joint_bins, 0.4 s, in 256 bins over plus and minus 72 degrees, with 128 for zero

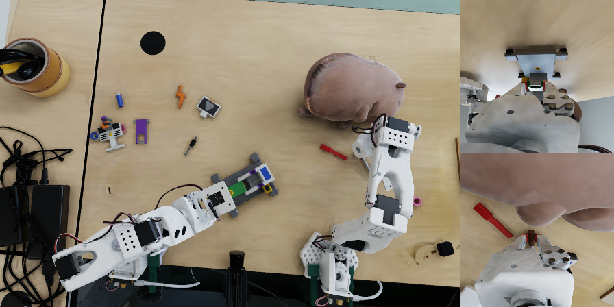R joints 9 21 -3 77 -44, 208 -255 13, -12 -6 -99, 49 -87 -1, 10. L joints 60 -72 72 42 95, 89 38 66, 34 -65 -68, 88 48 -2, 21. Camera 101 17 669, 12 1 -99, 7 -100 0

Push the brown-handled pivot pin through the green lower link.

128 128 128 129 128 4 127 146 130 102 128 40
